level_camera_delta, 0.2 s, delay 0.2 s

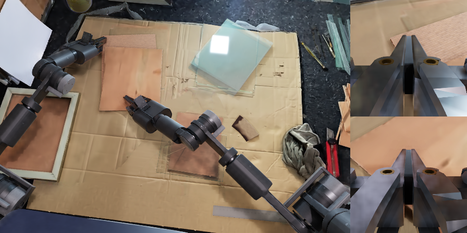R -154 946 522, -57 52 64, 75 0 66, 0. L -260 948 767, 32 57 76, 92 0 -39, 0. Camera 975, 0 90 44, 100 0 0

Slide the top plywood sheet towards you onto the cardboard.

R492501479499497498500 L500500500500500500500
